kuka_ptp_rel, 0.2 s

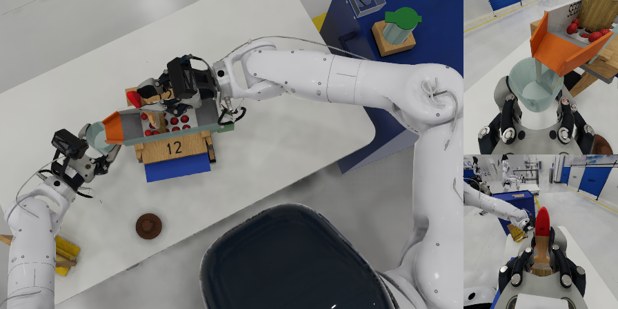R joints 12 -53 -18 -80 -9 -28 -20, 537 20 392, 29 96 -3, 96 -29 1, 26. L joints 13 -54 4 -49 35 -42 27, 580 137 188, 41 -88 -26, -91 -42 0, 74. Camera 195 26 1299, 17 -11 -98, -52 -85 0

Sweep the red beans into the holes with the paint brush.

R: PTP_REL {A1 0.01, A2 0.02, A3 0.00, A4 -0.20, A5 0.08, A6 -0.14, A7 0.05}
R: GRIP(0.0)
L: GRIP(34.6)
